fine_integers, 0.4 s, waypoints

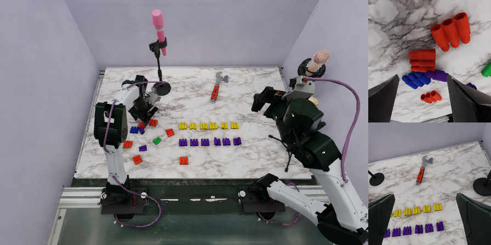R 242 -251 403, 99 -4 -15, -7 -98 -18, 87. L 369 258 45, 4 -7 -100, -61 -79 3, 64. Camera -174 46 947, 51 -1 -86, -1 -100 0
24240,-25059,40316,-23026,2609,-19827,8692,36926,25796,4525,29237,-9970,963,6440

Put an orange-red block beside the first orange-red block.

24233,-25073,40335,-23013,2621,-19835,8700,36885,25878,1637,29376,-9888,1139,6486
